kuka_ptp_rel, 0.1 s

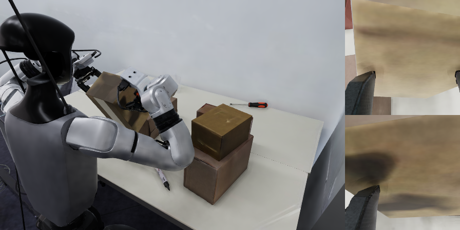R joints -49 -46 -4 -44 16 70 82, 235 -44 245, 20 82 -54, 94 -1 34, 53. L joints -48 82 -9 -24 -52 35 -69, 238 94 245, 14 -80 -59, -97 1 -26, 53. Camera -273 -499 595, 73 46 -51, 53 -85 1

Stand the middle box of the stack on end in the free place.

R: PTP_REL {A1 0.91, A2 -0.15, A3 1.03, A4 -0.41, A5 0.60, A6 2.57, A7 -0.12}
R: GRIP(52.8)
L: PTP_REL {A1 0.62, A2 -1.53, A3 -1.97, A4 0.96, A5 0.30, A6 0.47, A7 -1.09}
L: GRIP(53.2)
